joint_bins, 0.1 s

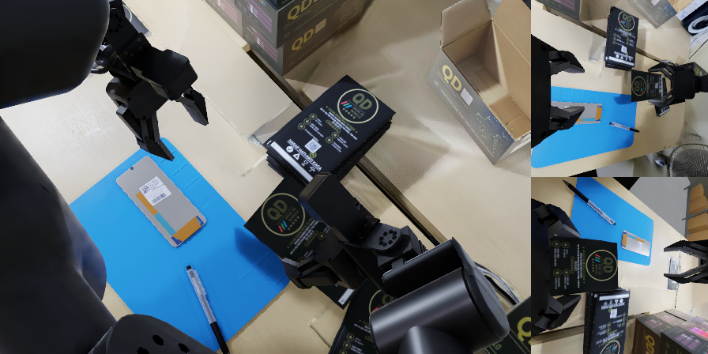R joints -38 -57 81 -105 -15 12 41, 293 -116 69, -11 61 -78, 98 19 1, 94. L joints 21 31 -24 -134 -36 44 -67, 242 97 112, 10 -54 -84, -98 -18 0, 62. Camera 76 -283 1001, 23 27 -93, 77 -64 0

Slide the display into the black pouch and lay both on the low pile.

128 128 128 128 128 128 128 190 137 132 135 133 137 111 135 174
